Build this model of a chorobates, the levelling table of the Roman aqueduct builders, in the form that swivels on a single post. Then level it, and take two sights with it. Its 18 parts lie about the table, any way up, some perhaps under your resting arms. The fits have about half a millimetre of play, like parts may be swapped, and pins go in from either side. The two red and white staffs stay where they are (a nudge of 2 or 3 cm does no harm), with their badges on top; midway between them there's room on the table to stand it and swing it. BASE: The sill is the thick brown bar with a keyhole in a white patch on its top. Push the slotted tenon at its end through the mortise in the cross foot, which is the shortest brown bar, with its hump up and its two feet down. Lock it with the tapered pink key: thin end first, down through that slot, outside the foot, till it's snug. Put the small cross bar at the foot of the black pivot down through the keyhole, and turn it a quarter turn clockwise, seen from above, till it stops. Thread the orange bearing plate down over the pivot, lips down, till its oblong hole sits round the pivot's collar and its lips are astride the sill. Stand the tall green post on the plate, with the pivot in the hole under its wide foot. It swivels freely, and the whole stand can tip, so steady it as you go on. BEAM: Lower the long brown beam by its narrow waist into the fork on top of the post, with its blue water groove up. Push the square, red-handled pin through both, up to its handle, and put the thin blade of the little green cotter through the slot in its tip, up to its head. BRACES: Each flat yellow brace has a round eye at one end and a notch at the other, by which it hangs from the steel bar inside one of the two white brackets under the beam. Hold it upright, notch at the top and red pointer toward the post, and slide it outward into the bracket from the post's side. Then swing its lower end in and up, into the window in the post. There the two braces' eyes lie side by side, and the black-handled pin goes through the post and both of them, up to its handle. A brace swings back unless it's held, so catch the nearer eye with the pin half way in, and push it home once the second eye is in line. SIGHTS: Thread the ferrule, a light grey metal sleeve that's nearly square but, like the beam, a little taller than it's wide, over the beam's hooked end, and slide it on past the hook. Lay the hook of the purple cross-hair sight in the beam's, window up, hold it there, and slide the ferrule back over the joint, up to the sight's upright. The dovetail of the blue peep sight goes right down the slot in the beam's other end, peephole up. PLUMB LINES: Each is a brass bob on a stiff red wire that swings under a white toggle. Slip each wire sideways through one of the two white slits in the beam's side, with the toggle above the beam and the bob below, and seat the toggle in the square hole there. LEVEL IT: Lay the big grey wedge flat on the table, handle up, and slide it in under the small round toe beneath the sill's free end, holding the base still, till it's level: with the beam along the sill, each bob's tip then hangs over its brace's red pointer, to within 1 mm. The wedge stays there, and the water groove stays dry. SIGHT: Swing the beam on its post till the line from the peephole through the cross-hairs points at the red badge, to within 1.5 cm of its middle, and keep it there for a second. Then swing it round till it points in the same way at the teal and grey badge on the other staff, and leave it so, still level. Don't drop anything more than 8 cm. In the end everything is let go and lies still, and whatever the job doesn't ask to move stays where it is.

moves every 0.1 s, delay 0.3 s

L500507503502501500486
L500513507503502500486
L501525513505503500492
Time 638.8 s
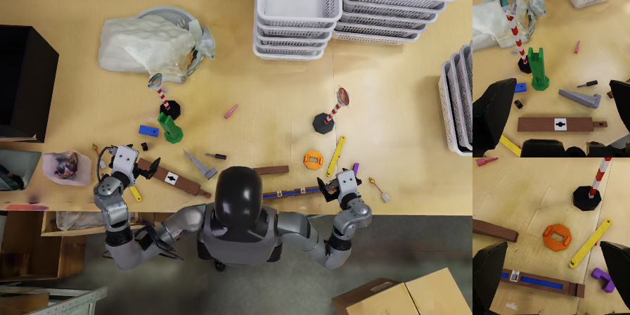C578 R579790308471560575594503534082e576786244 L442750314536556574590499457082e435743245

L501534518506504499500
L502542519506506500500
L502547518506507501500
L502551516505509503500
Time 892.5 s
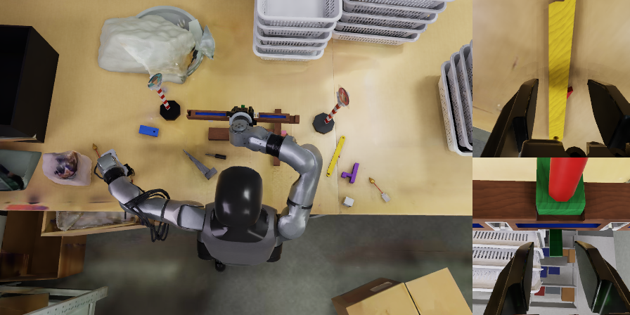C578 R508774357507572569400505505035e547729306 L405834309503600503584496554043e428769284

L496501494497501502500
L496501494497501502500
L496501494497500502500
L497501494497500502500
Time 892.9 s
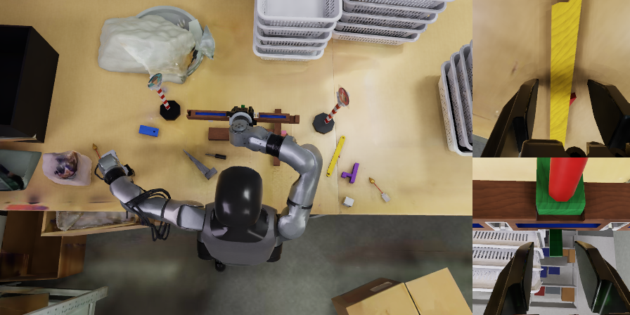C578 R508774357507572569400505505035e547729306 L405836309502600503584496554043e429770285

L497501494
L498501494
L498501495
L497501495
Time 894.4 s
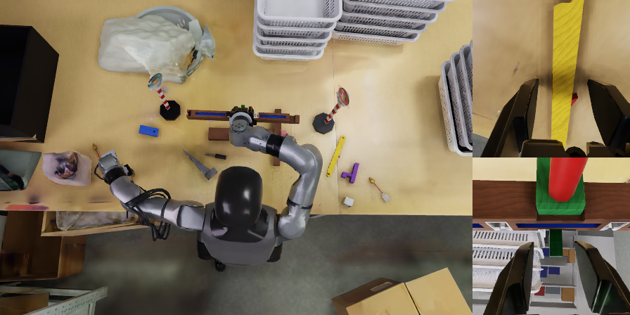C578 R508774357507572569400505505035e547729306 L404836308501600502584498554042e429770285

L499502494
L499502494
L499502494
L498502493
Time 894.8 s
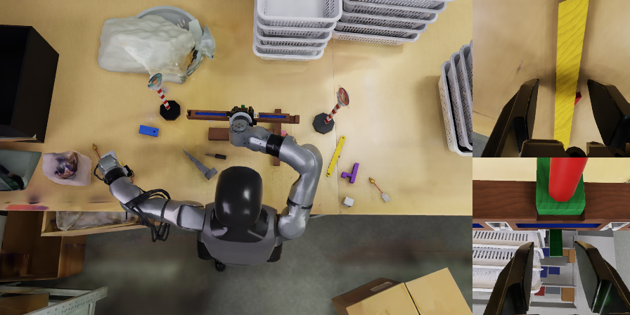C578 R508774357507572569400505505035e547729306 L404836308501600503584498554042e429770284

L498502494
L498502494
L498502494
L498502494
L498502494
L499502494
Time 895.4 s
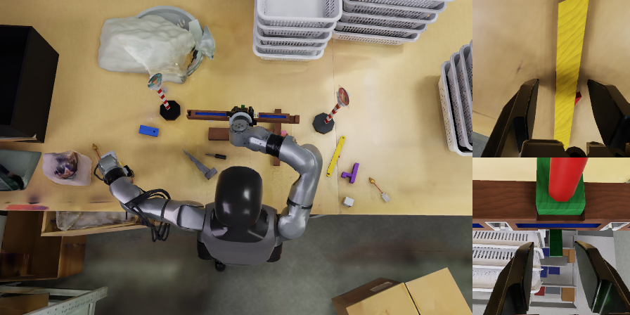C578 R508774357507572569400505505035e547729306 L404836308501600502584498554042e429770284

L499502494497500501460
L499502494498500500460
L499502495498500500473
L499502495498500500484
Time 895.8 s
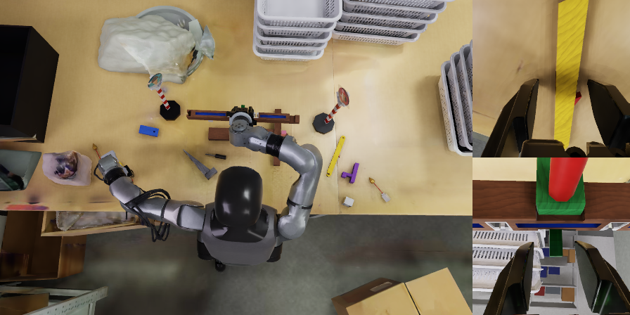C578 R508774357507572569400505505035e547729306 L404836308501600502584498554035e429770284

L498502495498500501484
L498502495498501501484
L498502495
L498502494
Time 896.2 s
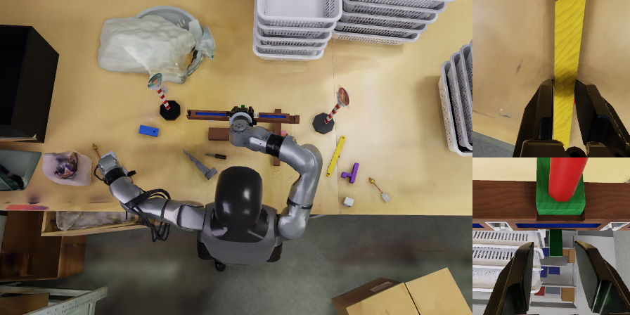C578 R508774357507572569400505505035e547729306 L404836308502600502584497554017e429770284

L498502494
L498502495
L497502494497500502490
L497502494497500502490
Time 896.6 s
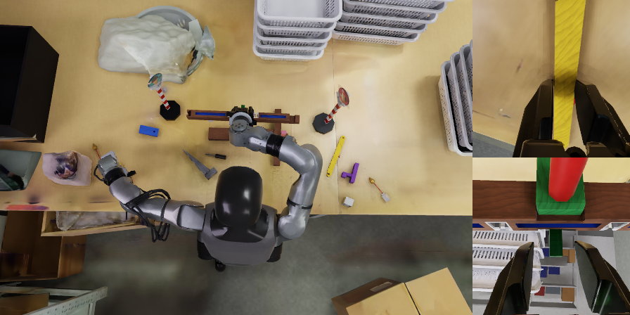C578 R508774357507572569400505505035e547729306 L404836308502600503584497554017e429770284

L498502495
L499502495
L499502495
L499502495
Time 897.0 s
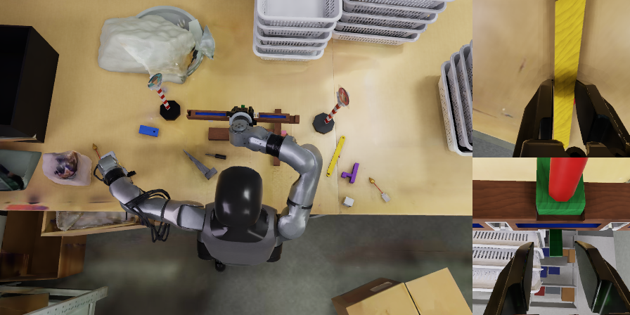C578 R508774357507572569400505505035e547729306 L404836307501600502584498554017e429770284

L499502495
L499502495
L499502495
R500495495 L499494495
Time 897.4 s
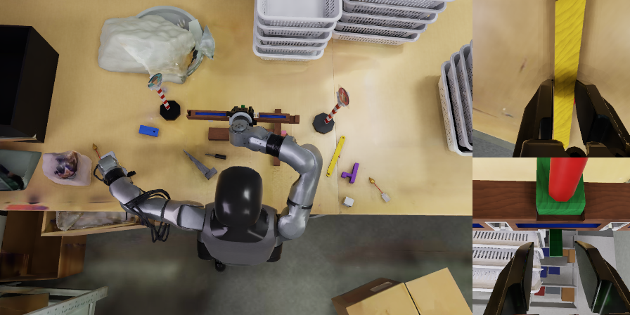C578 R508774357507572569400505505035e547729306 L404836307500600502584499555017e428770284

R499489490 L499487495
R496482481500500501500 L500479497500501501490
R493478474498499502500 L501476500502502501490
R487484471495496506500 L506482504505503501490
R481492470492493510500 L510488510509503501490
R472496469489489514500 L511491513511503501490
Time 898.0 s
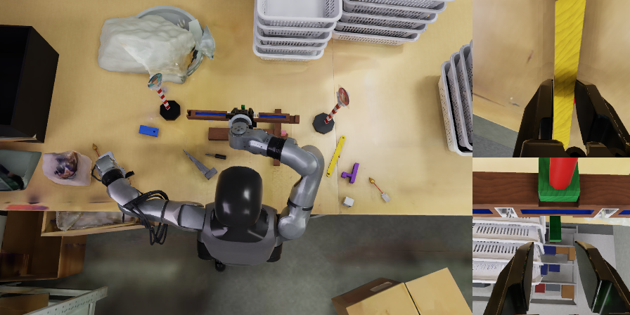C578 R507769353507571570400505505035e548727304 L403832306500600501584500554017e428766282

R464493467488487518500 L513490521514504501490
R465492474489487518500 L515486528518505502490e497504473
R469492481490489516500 L516481529521506502490e497517465
R476494491492491512500e498501501 L513476527522506505490
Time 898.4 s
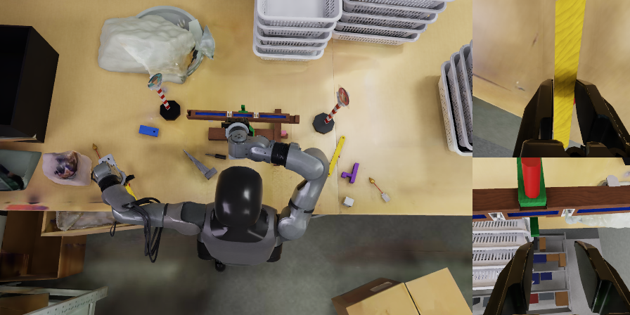C578 R501765343492577564400493497035e550724301 L405828304497600505585500552017e426760275

R481493498493493510500 L509475521519507508490
R485496501495494507500 L514473521521507508490
R489498502496496506500 L518469524525508508490
R491499500497497504500 L524464527529509509490e511528473
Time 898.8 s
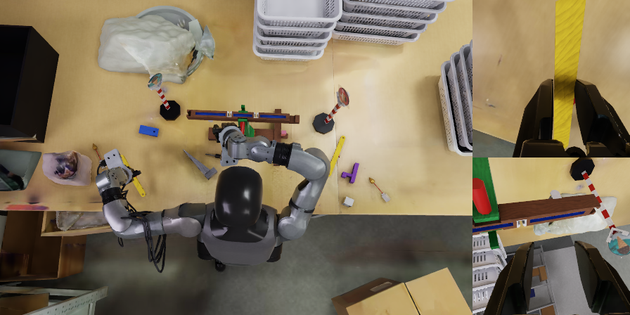C578 R491762337471579553404474486035e551724301 L411823312498596529588488547017e426764264

R492499499497497504500 L527460530531510510490e513531477
R494501499497498502500 L531461529531510511490
R497502499 L533464525530509511490
R498502499 L536467524530509510490
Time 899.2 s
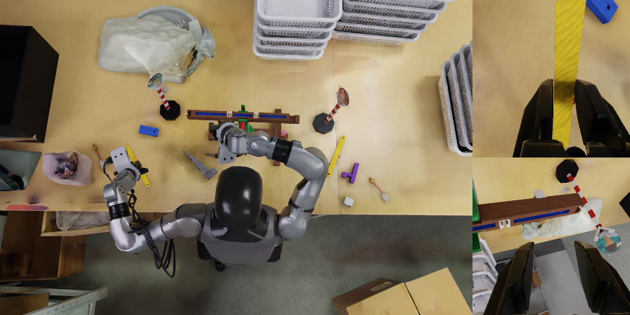C578 R487760338464579549407468483035e550725302 L419813320495582557592481535017e429771254

R499502499 L538470523529509510490
R499502499 L536479518524507509490
R499502499 L534485513520506508490
R499502499 L533490510518506507490
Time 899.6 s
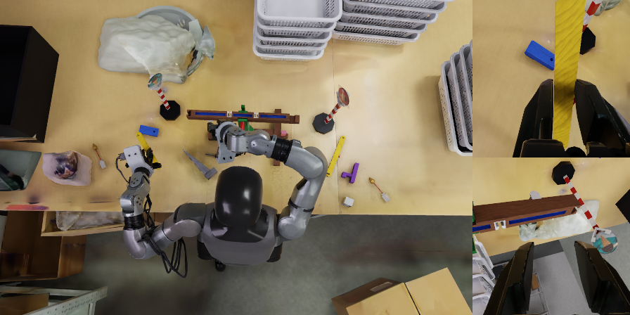C578 R487760338462579548407466483035e549725302 L431801330495554584596480518017e435783250

R499502499 L535491510518506506490
R499502499 L535493509517506506490
R499502499 L535493508516506506490
R499502499 L536496506515506506490
